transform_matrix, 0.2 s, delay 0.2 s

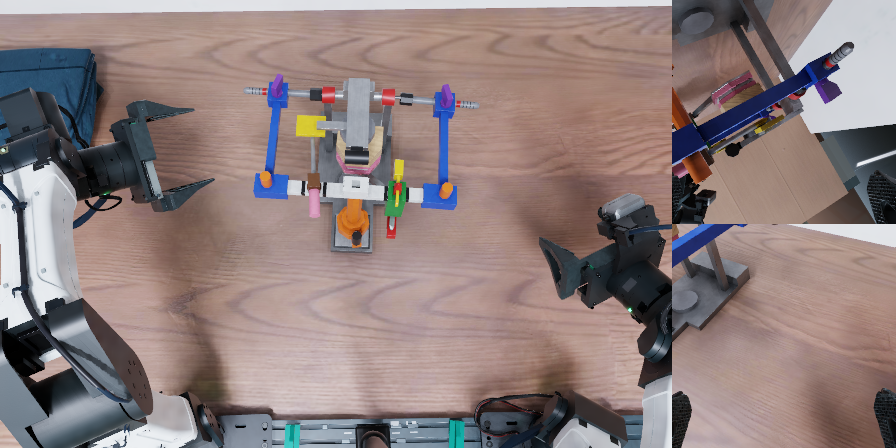R 254 -255 199, 80 37 -47, 42 -91 0, 89. L 365 236 230, 45 -81 -39, 84 23 50, 90. Camera 22 55 891, 33 0 -94, -1 -100 0
right matrix: 0.428 0.424 0.798 0.254 0.204 -0.905 0.372 -0.255 0.881 0.003 -0.474 0.199; gripper: 0.089
left matrix: 0.312 0.838 0.447 0.365 0.548 0.225 -0.806 0.236 -0.776 0.496 -0.389 0.230; gripper: 0.090

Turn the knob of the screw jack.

right matrix: 0.419 0.442 0.793 0.255 0.212 -0.897 0.388 -0.253 0.883 0.006 -0.470 0.202; gripper: 0.091
left matrix: 0.311 0.840 0.444 0.366 0.549 0.222 -0.805 0.238 -0.776 0.494 -0.393 0.229; gripper: 0.091
